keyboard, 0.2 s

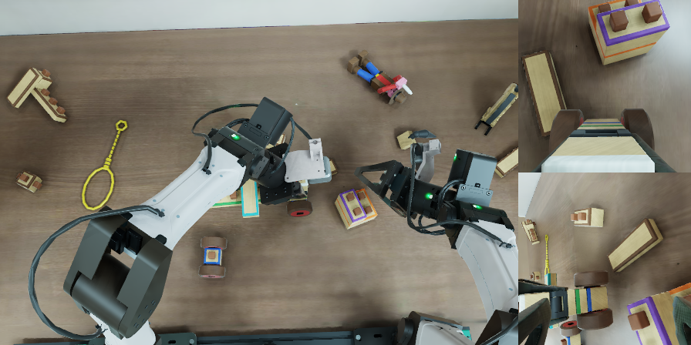R 214 777 274, -68 55 49, 57 81 -11, 74. L 77 790 268, 57 82 -1, 7 -6 -100, 31. Camera 896, 0 94 35, 100 0 0

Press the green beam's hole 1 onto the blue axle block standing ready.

L> a9 f11 s13 k1 e3 x31
